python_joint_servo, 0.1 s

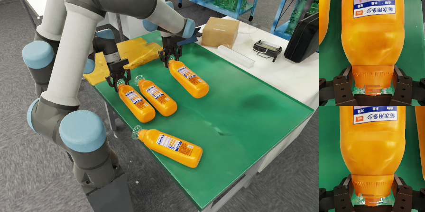R joints -157 -51 85 -117 -104 118, 579 83 132, -1 -26 -96, -100 6 -1, 50. L joints -205 -61 155 -194 -110 63, 311 163 39, 1 -37 -93, -100 -1 0, 50. Camera -57 -705 801, 41 59 -70, 82 -57 0
right.servo_j([-2.738, -0.893, 1.488, -2.047, -1.807, 2.052])
right.gripper.move(0.050)
left.servo_j([-3.572, -1.061, 2.701, -3.384, -1.914, 1.099])
left.gripper.move(0.050)

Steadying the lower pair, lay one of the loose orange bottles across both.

right.servo_j([-2.759, -0.900, 1.486, -1.982, -1.771, 2.274])
right.gripper.move(0.011)
left.gripper.move(0.011)
